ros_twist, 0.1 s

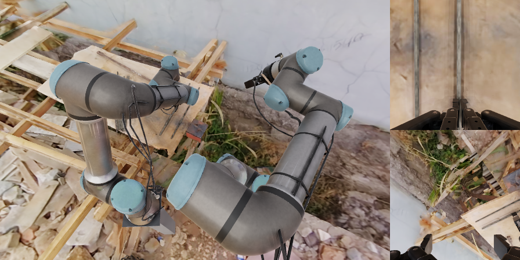R 441 -256 303, 52 24 -82, -42 91 0, 87. L 547 109 20, 0 0 -100, 42 91 0, 6. Camera -178 -2 965, 51 1 -86, -2 -100 -2

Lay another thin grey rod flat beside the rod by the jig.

right_twist: {linear: {x: 0.000, y: 0.000, z: 0.000}, angular: {x: 0.00, y: 0.00, z: 0.00}}
right_gripper: {position: 0.088}
left_twist: {linear: {x: 0.000, y: 0.000, z: 0.000}, angular: {x: 0.00, y: 0.00, z: 0.00}}
left_gripper: {position: 0.000}
